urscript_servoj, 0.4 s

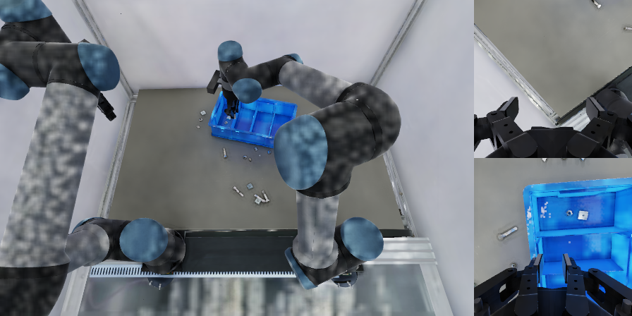R joints -157 -69 96 -116 -90 -48, 504 54 154, 0 0 -100, 95 -32 0, 26. L joints -185 -115 101 -76 -91 35, 314 409 415, 1 -2 -100, -64 -77 1, 85. Camera -150 12 967, 48 3 -88, 0 -100 -4
servoj([-2.7418, -1.2021, 1.6672, -2.0329, -1.5709, -0.8424]) # right
rq_move(176) # right
servoj([-3.2270, -2.0027, 1.7586, -1.3324, -1.5862, 0.6116]) # left
rq_move(0) # left

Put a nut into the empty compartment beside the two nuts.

servoj([-2.7394, -1.4264, 1.8224, -1.9665, -1.5709, -0.9142]) # right
